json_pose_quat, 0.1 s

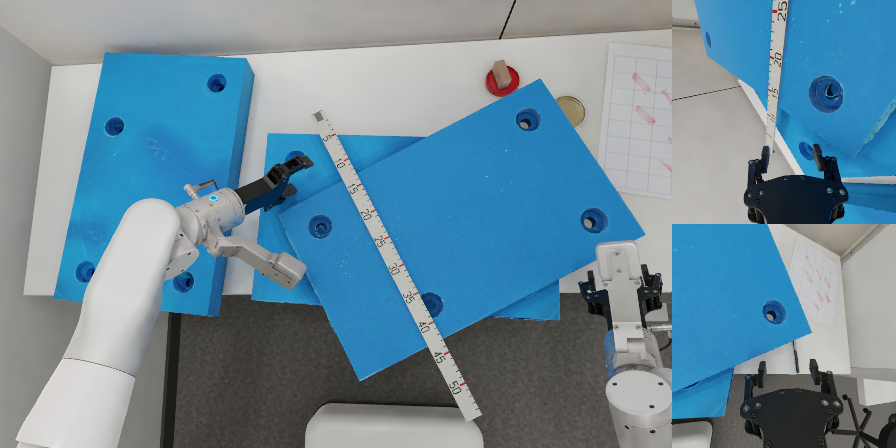R 518 -335 150, 64 -28 -71, 8 -90 43, 62. L 683 151 159, 51 -54 -67, -43 51 -74, 62. Camera 460 4 894, 19 11 -98, 0 -99 -11
{"right": {"position": [0.518, -0.335, 0.150], "rotation": [0.193, 0.919, 0.114, 0.325], "gripper": 0.062}, "left": {"position": [0.683, 0.151, 0.159], "rotation": [0.157, -0.319, 0.855, -0.377], "gripper": 0.062}}

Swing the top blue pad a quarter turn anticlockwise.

{"right": {"position": [0.520, -0.332, 0.138], "rotation": [0.192, 0.919, 0.116, 0.323]}, "left": {"position": [0.679, 0.150, 0.144], "rotation": [0.156, -0.320, 0.856, -0.375]}}
